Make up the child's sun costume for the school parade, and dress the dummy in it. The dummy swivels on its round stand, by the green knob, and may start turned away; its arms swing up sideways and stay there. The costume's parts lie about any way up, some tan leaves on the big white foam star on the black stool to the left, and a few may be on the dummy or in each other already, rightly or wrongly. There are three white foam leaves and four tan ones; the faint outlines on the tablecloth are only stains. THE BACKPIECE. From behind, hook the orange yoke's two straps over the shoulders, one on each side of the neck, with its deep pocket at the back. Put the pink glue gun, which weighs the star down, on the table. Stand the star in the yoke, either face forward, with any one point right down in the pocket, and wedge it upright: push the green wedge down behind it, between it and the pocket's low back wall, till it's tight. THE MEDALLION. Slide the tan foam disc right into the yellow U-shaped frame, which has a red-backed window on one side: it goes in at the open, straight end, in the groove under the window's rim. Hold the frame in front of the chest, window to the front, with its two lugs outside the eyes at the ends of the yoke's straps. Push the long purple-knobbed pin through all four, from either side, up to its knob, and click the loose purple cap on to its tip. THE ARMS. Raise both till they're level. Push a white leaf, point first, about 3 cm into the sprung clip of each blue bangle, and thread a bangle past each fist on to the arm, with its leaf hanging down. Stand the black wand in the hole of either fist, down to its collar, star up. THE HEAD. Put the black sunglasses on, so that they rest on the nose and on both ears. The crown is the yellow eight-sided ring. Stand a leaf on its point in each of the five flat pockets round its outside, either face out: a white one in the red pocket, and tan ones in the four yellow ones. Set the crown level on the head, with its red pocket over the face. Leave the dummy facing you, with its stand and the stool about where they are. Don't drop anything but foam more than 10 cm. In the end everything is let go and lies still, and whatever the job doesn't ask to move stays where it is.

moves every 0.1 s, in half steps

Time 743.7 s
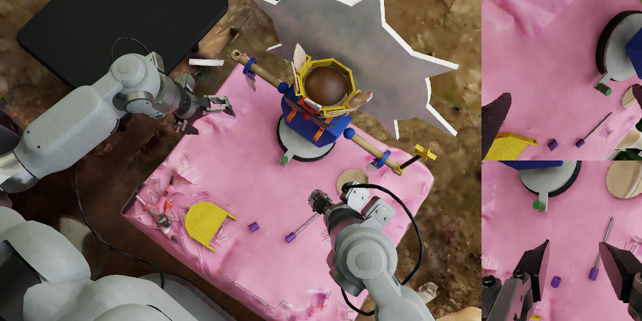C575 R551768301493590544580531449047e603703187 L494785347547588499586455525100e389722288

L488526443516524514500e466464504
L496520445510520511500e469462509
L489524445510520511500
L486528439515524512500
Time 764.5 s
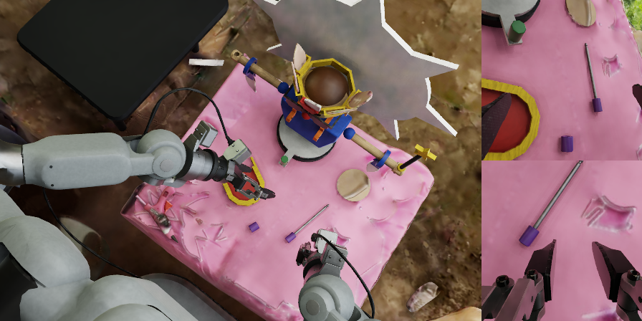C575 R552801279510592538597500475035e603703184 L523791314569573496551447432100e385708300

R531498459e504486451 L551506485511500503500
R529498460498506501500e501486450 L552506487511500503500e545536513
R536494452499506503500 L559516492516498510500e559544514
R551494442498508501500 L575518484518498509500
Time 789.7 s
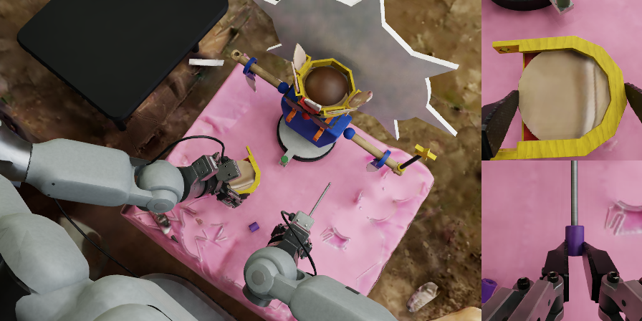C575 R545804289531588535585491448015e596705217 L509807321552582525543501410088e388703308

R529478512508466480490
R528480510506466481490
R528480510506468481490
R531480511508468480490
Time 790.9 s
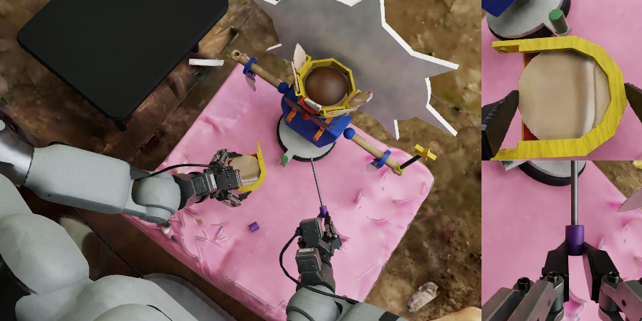C575 R557793297523568570591459510015e606686212 L512803324558573536526525407088e389703308

R526486507508468480490 L515494503529520499490
R528490506507468478490 L517492507529520499490
R530488509507470478490e510470481 L520488508530520498490
R529488508508470480490e511472478 L522486511530520498490
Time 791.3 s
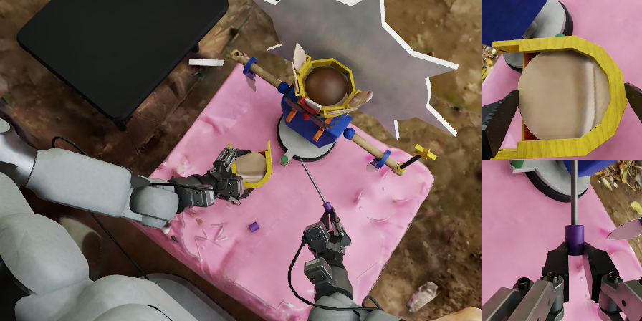C575 R560789299512560579577444530015e608678210 L517800326566562542512547413088e390704309

R531488507508470480490 L525486509529520496490
R529488508508468480490 L526482511529520496490
R530488509508468480490 L526482511529520496490
R532488510507470478490 L528480515531520495490
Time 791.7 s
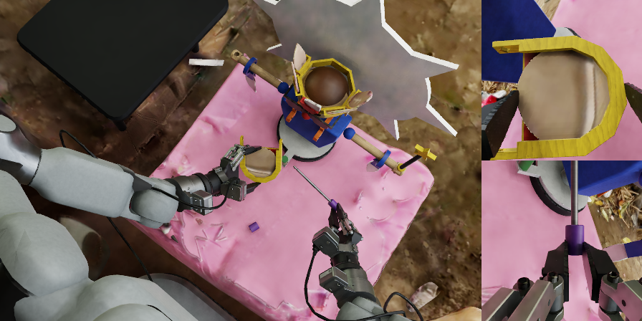C575 R563787301500554584560433543015e609671209 L522795328575550544501565424088e392705310

R533486512509470477490e505472488 L528482515531520495490e508512498
R530484514509468479490e504474487 L526484516531520495490e508512498
R535484511508470480490 L526486516529520496490
R536484513508470480490 L527490517530520498490
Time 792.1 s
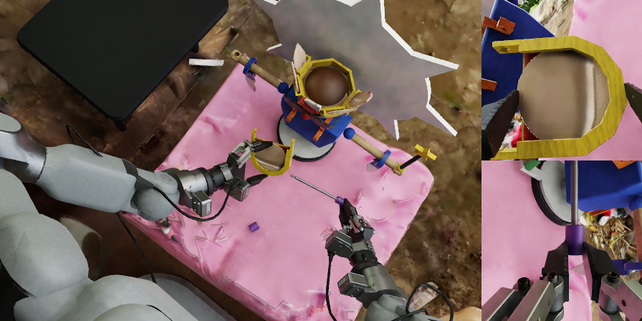C575 R567783303486550586539423551015e610665208 L528790331583537542494581441088e394706310

R535482516509470479490 L532494517530520498490
R535482516509468479490 L531498516530520498490
R532484515508470480490 L529504517528518497490
R532486515507476483490e501484497 L525510514524516499490
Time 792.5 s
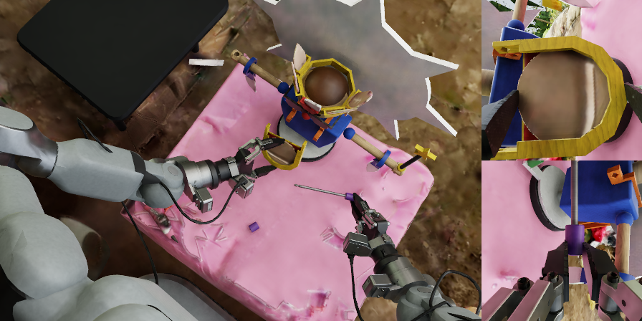C575 R571780306473547584517417553015e609660210 L534789334589527536489591460088e398708312

R524488512506482486490e502492495 L520512512520512499490
R520490508505492493490 L511506508511506499490
R515492508503492494490 L510506506509506500490
R514492506503490494490 L513506502509508500490
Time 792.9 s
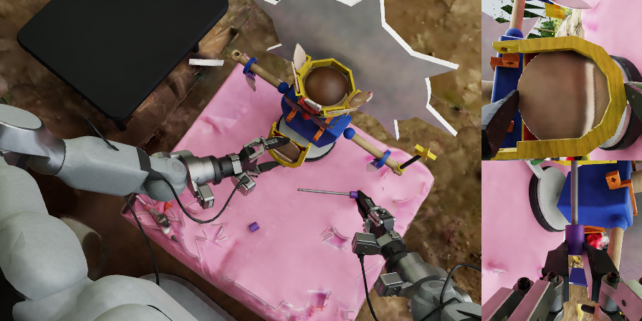C575 R574778307468547582507414551015e609659210 L537790335592523533487594469088e401710313

R515492508503490492490 L512506505509506500490
R513492507503492494490 L512506505511506499490
R512492505503490494490 L513506502511508499490
R512494505503490494490 L511506503509508500490
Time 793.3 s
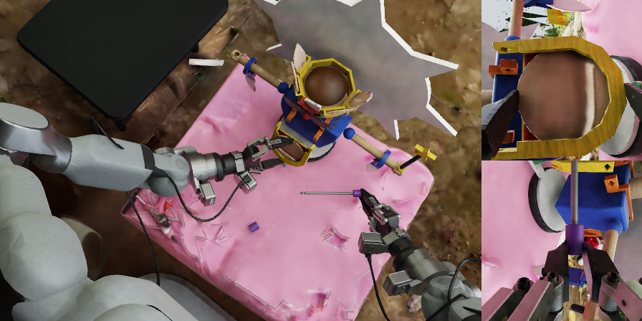C575 R575777307464547581500413550016e609657210 L539791336593520530486596476088e403711313

R513496507502494495490 L507504505507504501490
R507498505 L505502502
R504498503 L504502498
L501502497
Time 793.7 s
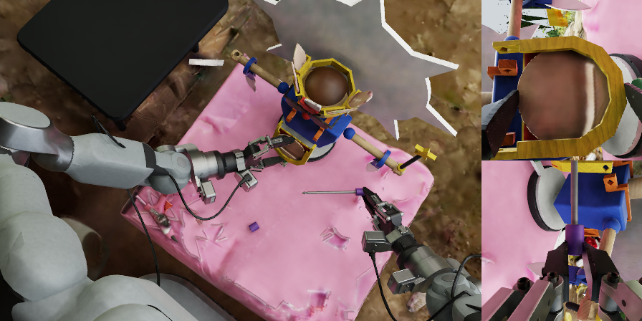C575 R576777308464547580498413550016e609657211 L540791337594520529486597479088e404711314

L501502497
L503502496
L503502496
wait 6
R504500503500510500490 L502500504
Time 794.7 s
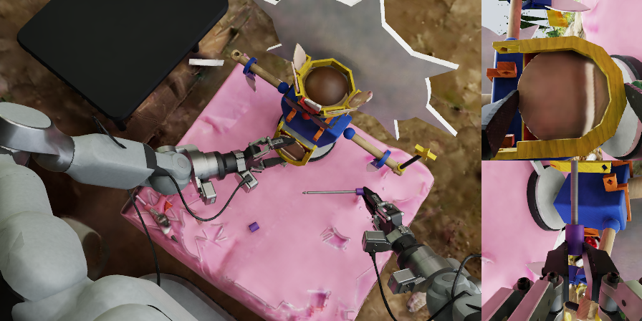C575 R577777309465547581498413550016e609657211 L540791337594520529486597479088e404712314

R508500507500518500490 L505498509
R501500506501520502490 L506498511499500498490
R499498507501520502490 L506498511
R498502505499522503490 L506498512
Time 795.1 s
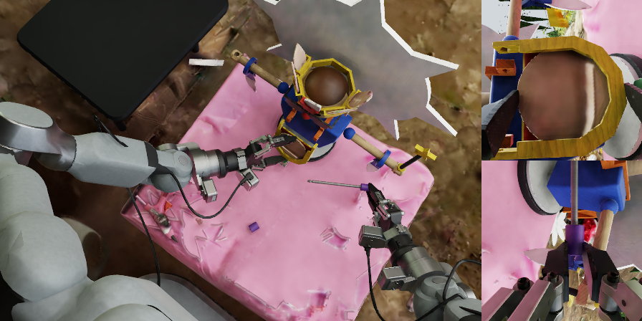C575 R579776310476547585503413549016e609657210 L541791338594520529486597479088e405712314

R498502505499520503490 L508496511
R497502504499520503490e507518483 L508498511
R500500504499522503490e506520481 L506500511
R497500506500520504490 L506500512
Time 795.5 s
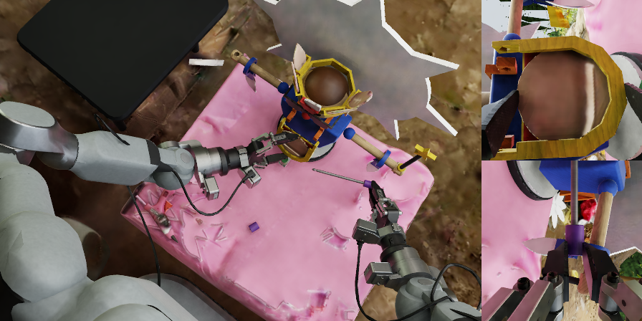C575 R581777312491547588512413548016e610660207 L542791339594519528487597479088e406712314

R500500500500500500490 L500500500
R500500500500500500490 L500500500
R510500502
hold
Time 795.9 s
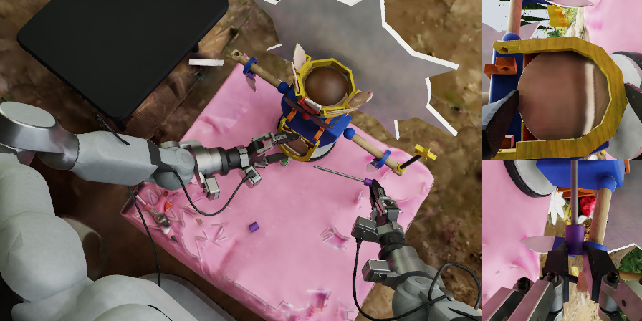C575 R582776313492547588512413548016e610660207 L542791339594519529487597479088e406712314

R495502498
hold
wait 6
R501500502500508500490 L498500501499504498490
R503500505500516500490 L496498502
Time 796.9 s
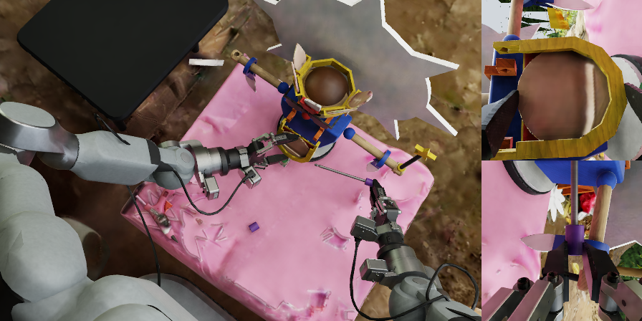C575 R582777313496547588514413547016e610661207 L542791339594519527487597478088e406712314

R497500506501518502490 L497500508
R497500506501518502490 L501498511
R495502507499518503490 L503498514
R496500509499518503490 L507498517
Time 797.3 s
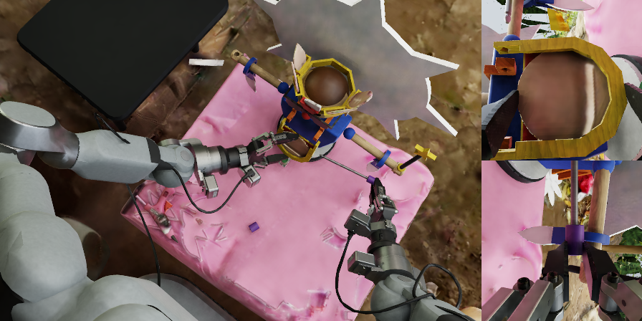C575 R584777314509547588522413545016e610664207 L542791339595519526487597478088e406712314

R500500500500500500490 L500500500500500500490
R500500500500500500490 L500500500
R515502499499506498490
R500498504
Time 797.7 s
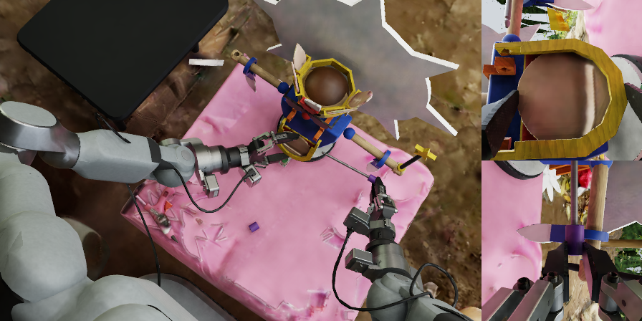C575 R584777314511547587523413544016e610665207 L543791339595519527487597477088e406712315

R496500500
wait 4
R500500504500508500490 L496500500502502499490
R500498509501514502490 L493498499501506497490
R490498512502516504490 L491498496501508497490
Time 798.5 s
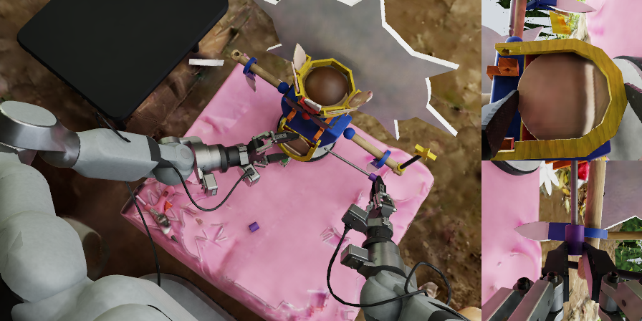C575 R585777315515547587525413543016e610666208 L543791339595518525488597478088e406712315

R494500510502518504490 L489500497502506499490
R492502506501510502490 L492502497
R492502502 L495502498
L496502497
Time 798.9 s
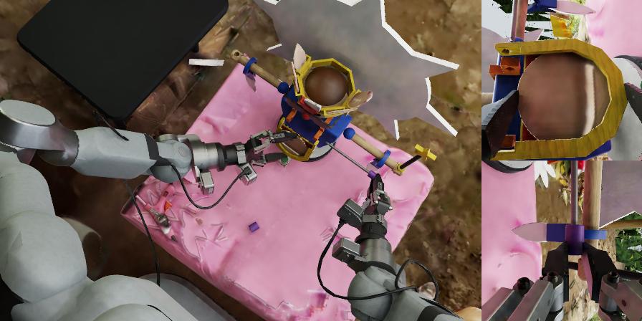C575 R584777316522547586529413540016e609670209 L541790339596517523488597479088e406712315

L496502497
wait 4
L502500499
L504500500499502498490
L504500498
L503502501
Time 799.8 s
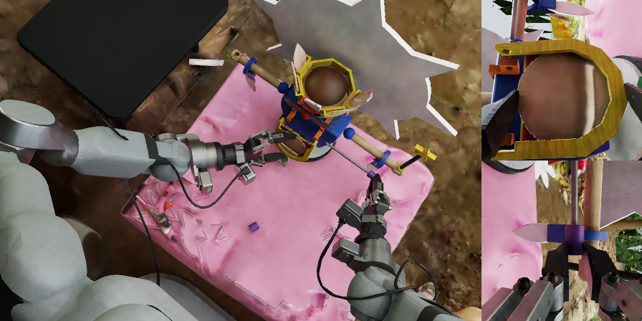C575 R584777316522547586529413540016e609670209 L541791339596517522488597479088e406712315

L504500500
L504500500
L504500498
L504500498
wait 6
L504498503
L505498506
L505500509
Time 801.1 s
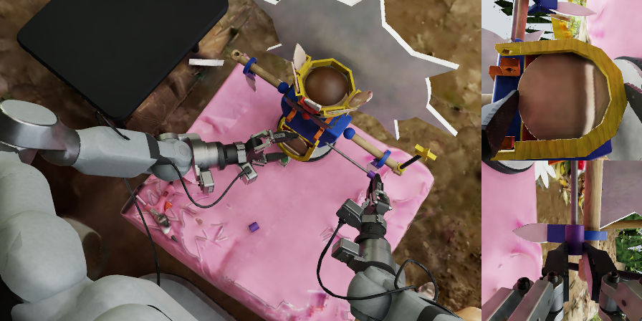C575 R584777316522547586529413540016e609670209 L542790339596516521488597479088e407712315

L505502509
L506502511
L508500511
L506500512
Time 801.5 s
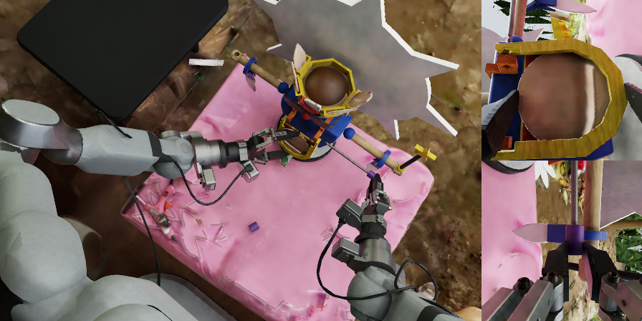C575 R584777316522547586529413540016e609670209 L543791340596516521488597479088e408712315

L506498512
L507498514
L508498511
L504498507
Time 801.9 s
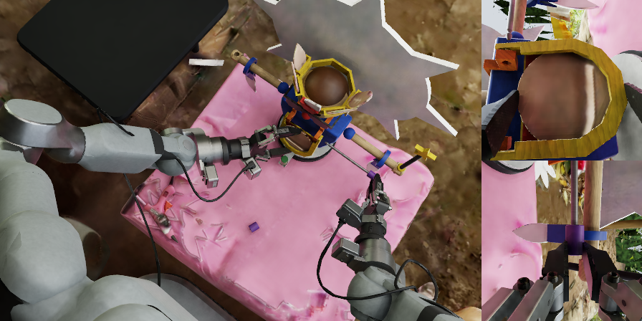C575 R584777316522547586529413540016e609670209 L544791342596516521488597479088e409713316

hold
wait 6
R495500503
R492500506
R492500506
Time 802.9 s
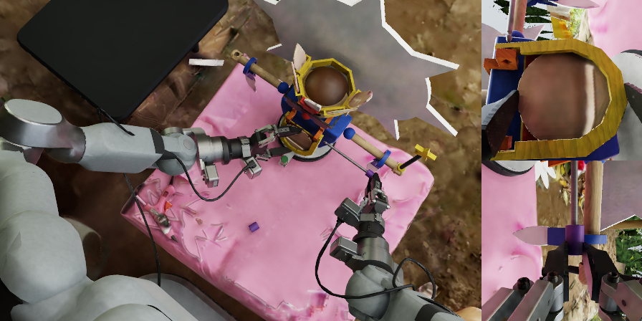C575 R583777317522547586529413540016e609670210 L544791342596516522488597479088e409713316

R492500506
R492500506
R492498506
R494500505e496492518
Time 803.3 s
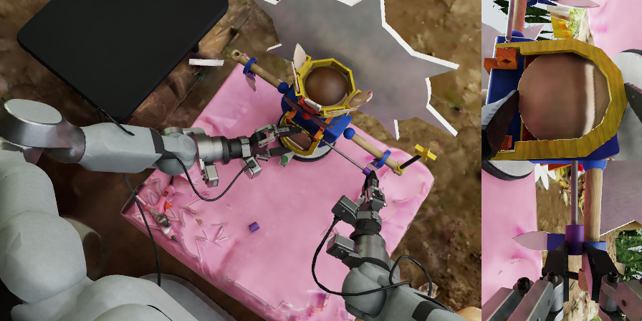C575 R581777318522547586530413540016e609671211 L544791343596516522488597479088e409713316

R492500506e493492522
R492500506
R497498506
R495498507
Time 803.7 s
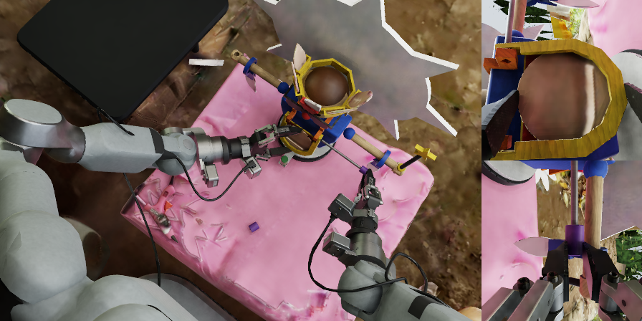C575 R579777319522547586529413540016e608670214 L544791342596516522488597479088e409713316

R493500508
R493500508
R493500508e493492522
R491498509e492490524
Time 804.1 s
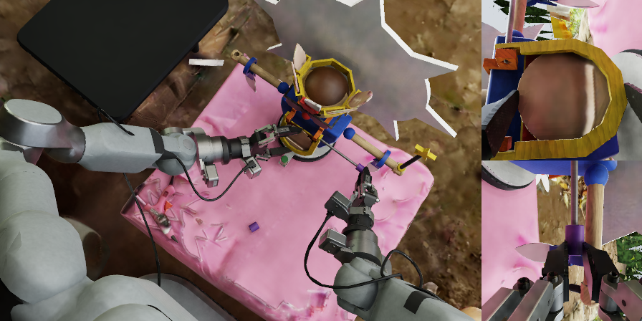C575 R577777320522547586530413540016e607670217 L544791342596516522488597479088e409713316

R497498506
R497498506
R495498507
R493498508
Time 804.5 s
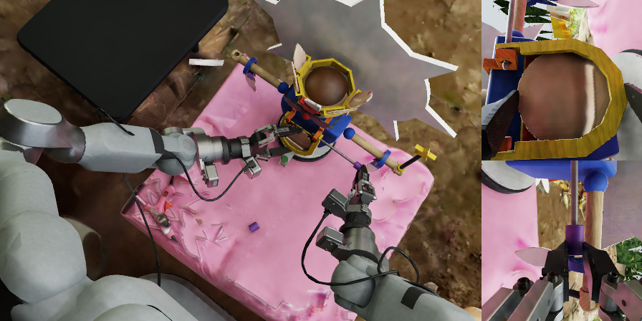C575 R576777321522547586529413540016e606670219 L544791342596516522488597479088e409713316

R495498507e492490520
R495500507e491488523
R493498508
R493498508
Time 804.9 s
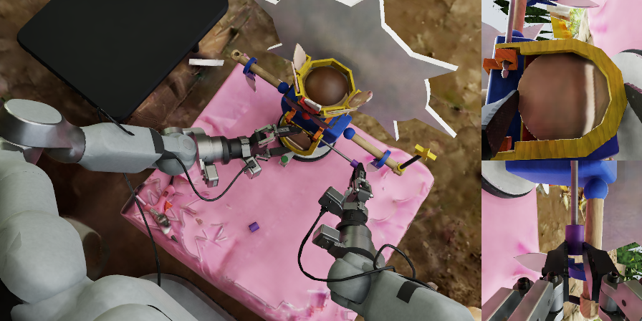C575 R575777322522547586530413540016e605669222 L544791342596516522488597479088e409713316

R497498506
R495498507
R493500508e491492521
R491500509e488490524
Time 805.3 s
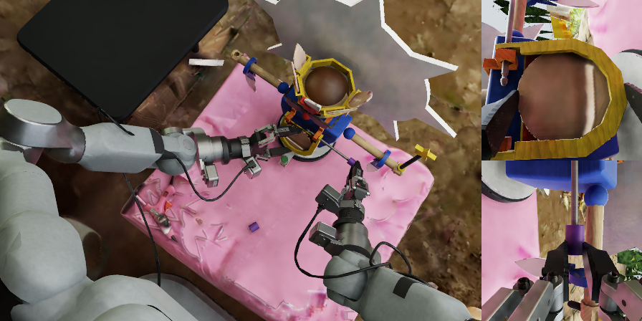C575 R573777324522547586530413540016e604669225 L544791342596516522488597479088e409713316

R495498507
R497498506
R495498507
R491498509
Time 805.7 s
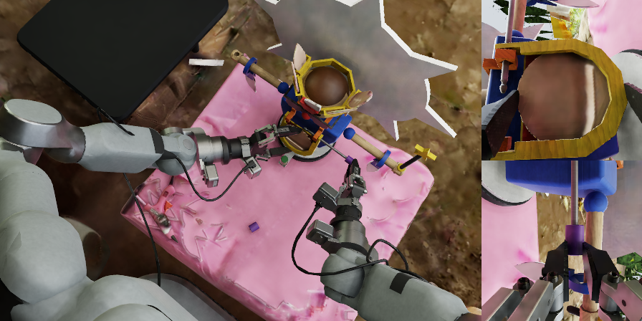C575 R572777325522547586529413540016e602668227 L544791342596516522488597479088e409713316

R495498507e490490519
R495500507e489488522
R493498508
R493498508
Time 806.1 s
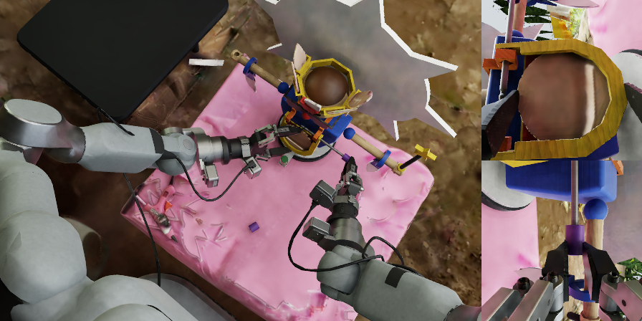C575 R570777326522547586529413540016e601667230 L544791342596516522488597479088e409713316

R497498506
R495498507
R491498509e488492520
R489500510e487492523
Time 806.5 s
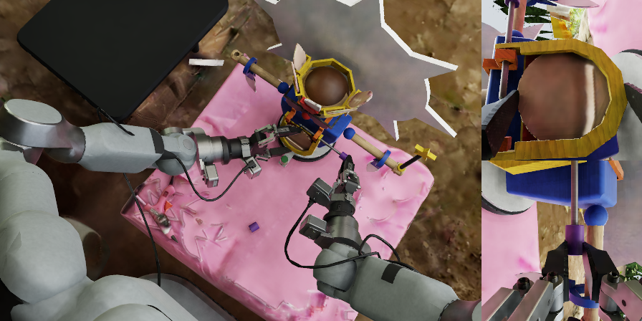C575 R569777327522547586530413540016e600667232 L544791342596516522488597479088e409713316

R495498507
R497498506
R495498507
R491498509
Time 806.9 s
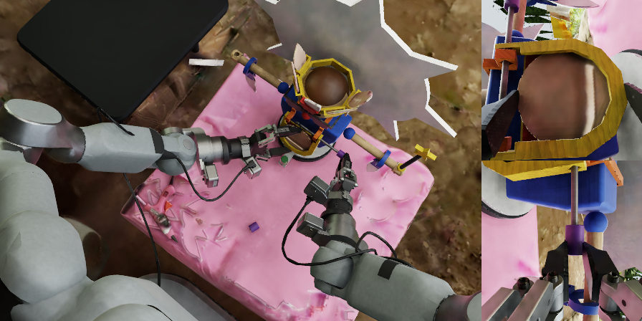C575 R567777328522547586529413540016e598667234 L544791342596516522488597479088e409713316

R495498507
R493500508
R491500509
R489498510
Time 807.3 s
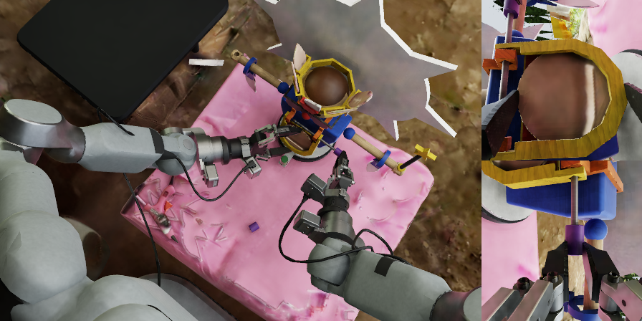C575 R566777329522547586529413540016e598667235 L544791342596516522488597479088e409713316

R495498507e492494511
R495498507e492494511
R493498508
R491498509
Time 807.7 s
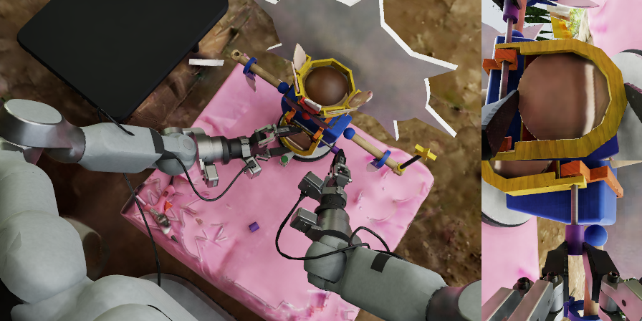C575 R564777330522547586529413540016e596667237 L544791342596516522488597479088e409713316

R493498508
R493498508
R491498509
R489498510
